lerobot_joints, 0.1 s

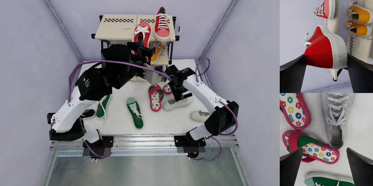R joints 25 89 81 -77 24 99, 281 -215 160, 25 -34 -91, -95 -29 -15, 87. L joints -63 90 127 -49 -25 79, 268 13 521, 79 -59 -19, -21 4 -98, 73. Camera -113 16 849, 50 1 -86, -1 -100 -1
{"right_j1.pos": 24.8, "right_j2.pos": 89.2, "right_j3.pos": 81.0, "right_j4.pos": -77.1, "right_j5.pos": 24.5, "right_j6.pos": 99.1, "right_grip.pos": 99, "left_j1.pos": -62.5, "left_j2.pos": 89.8, "left_j3.pos": 127.0, "left_j4.pos": -49.5, "left_j5.pos": -25.3, "left_j6.pos": 79.4, "left_grip.pos": 83}

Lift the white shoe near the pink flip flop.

{"right_j1.pos": 23.7, "right_j2.pos": 91.8, "right_j3.pos": 78.3, "right_j4.pos": -77.8, "right_j5.pos": 22.3, "right_j6.pos": 96.8, "right_grip.pos": 100, "left_j1.pos": -58.9, "left_j2.pos": 94.8, "left_j3.pos": 131.8, "left_j4.pos": -49.3, "left_j5.pos": -23.5, "left_j6.pos": 83.4, "left_grip.pos": 37}
